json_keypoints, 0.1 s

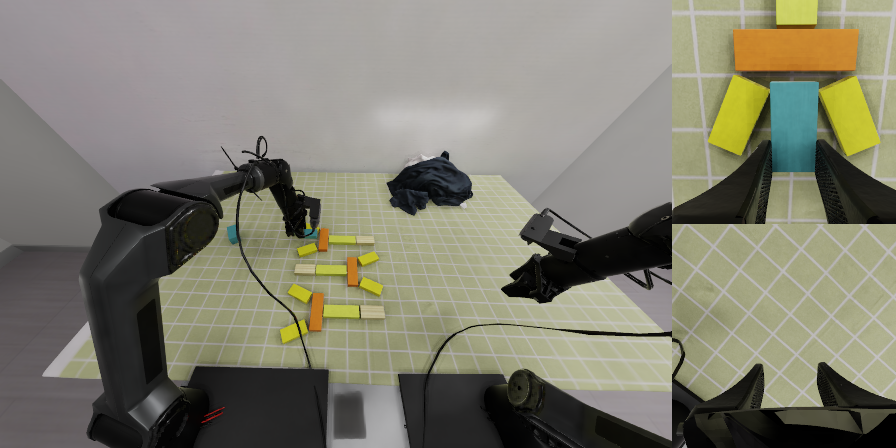R 200 -368 117, 18 16 -97, 64 -77 -1, 45. L 416 130 44, 0 -17 -99, -100 3 0, 28. Camera 16 28 504, 68 -1 -73, -1 -100 1
{"right": {"points": [178.5, -387.2, 233.1, 178.9, -343.4, 116.7, 220.7, -393.5, 116.3]}, "left": {"points": [416.5, 150.3, 162.5, 392.2, 131.1, 44.1, 440.4, 129.7, 44.3]}}

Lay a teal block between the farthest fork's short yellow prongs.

{"right": {"points": [178.2, -387.1, 233.1, 178.5, -343.2, 116.7, 220.8, -393.8, 116.4]}, "left": {"points": [416.9, 148.9, 160.7, 406.6, 129.0, 42.4, 426.6, 128.4, 42.4]}}
